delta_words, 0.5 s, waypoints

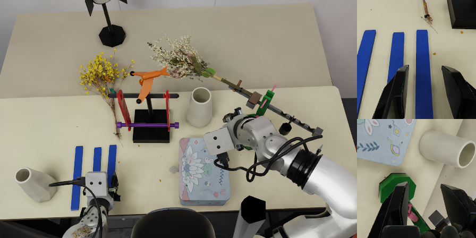R 117 682 328, -18 86 47, -36 -50 79, 33. L -198 816 250, -2 50 87, 100 0 3, 34. Camera 864, 0 89 46, 100 1 0

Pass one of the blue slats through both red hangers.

R up 1 away 1 open 1 L down 42 away 3 tipaway 0 open 1
